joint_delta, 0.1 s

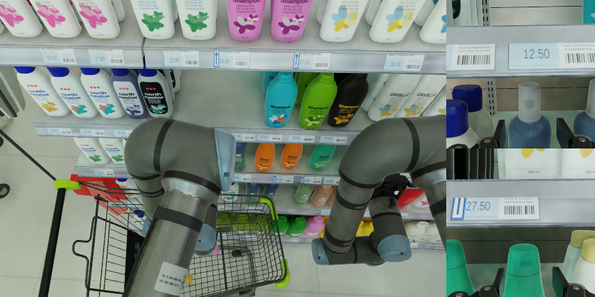R joints -85 -175 -114 104 85 0, 583 -410 -95, 100 0 -8, 0 -100 0, 53. L joints -104 -173 -108 94 103 -2, 586 89 -98, 99 0 -11, 0 -100 0, 55. Camera 72 1 749, 52 5 -85, 5 -100 -2

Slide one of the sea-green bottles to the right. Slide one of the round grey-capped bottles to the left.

R503507529469497501501 L505496538486496506501
